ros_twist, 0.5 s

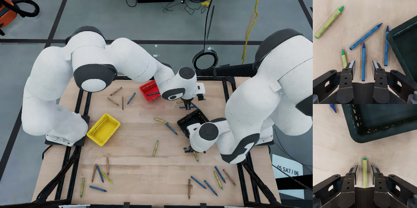R -104 -188 22, 0 0 -100, 31 -95 0, 25. L 155 -168 41, 1 -15 -99, -100 -5 0, 33. Camera -312 4 1016, 44 1 -90, 1 -100 -1

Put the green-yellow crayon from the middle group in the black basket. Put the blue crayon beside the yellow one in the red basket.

right_twist: {linear: {x: -0.001, y: 0.003, z: 0.000}, angular: {x: 0.01, y: 0.00, z: 0.00}}
right_gripper: {position: 0.025}
left_twist: {linear: {x: 0.000, y: -0.002, z: -0.021}, angular: {x: 0.00, y: 0.00, z: 0.00}}
left_gripper: {position: 0.033}
